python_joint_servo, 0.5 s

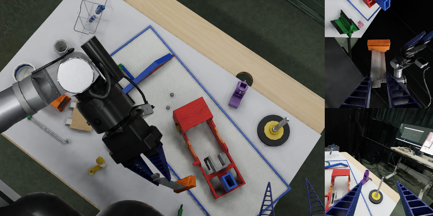R joints 7 -58 36 -109 -33 -26 -105, 356 -164 252, 77 64 -5, 62 -73 28, 72. L joints -9 39 -14 -108 100 81 34, 216 51 245, -17 -87 -47, 65 -45 61, 30. Camera 146 -2 1197, 19 14 -97, 59 -81 0
right.servo_j([0.127, -1.019, 0.630, -1.896, -0.581, -0.453, -1.827])
right.gripper.move(0.072)
left.servo_j([-0.149, 0.685, -0.238, -1.887, 1.738, 1.419, 0.594])
left.gripper.move(0.030)

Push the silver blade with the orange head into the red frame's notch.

right.servo_j([-0.086, -1.022, 0.850, -1.600, -0.306, -0.884, -1.742])
left.servo_j([-0.116, 0.565, -0.145, -1.788, 1.957, 1.457, 0.867])
left.gripper.move(0.000)
